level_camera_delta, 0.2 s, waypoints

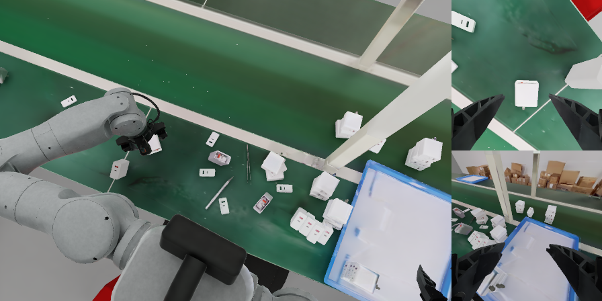R 505 767 -61, -4 59 81, 100 1 4, 79. L -254 939 319, 1 100 1, -93 1 -37, 79. Camera 1014, 0 95 30, 100 0 0

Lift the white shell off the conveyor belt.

L499505499499501501500
